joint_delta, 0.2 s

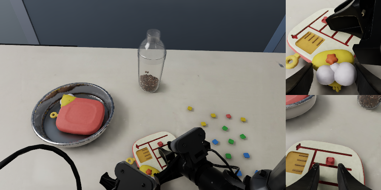R joints 60 113 -12 24 -61 2, 249 -70 38, 69 52 -51, 58 -81 -4, 23. L joints -83 120 -34 -65 -51 9, 170 -20 23, 73 -42 -54, -50 -87 0, 57. Camera 0 7 509, 68 -2 -73, 3 -100 4

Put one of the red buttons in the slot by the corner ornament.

R502500498505500501501 L500500500500500500459
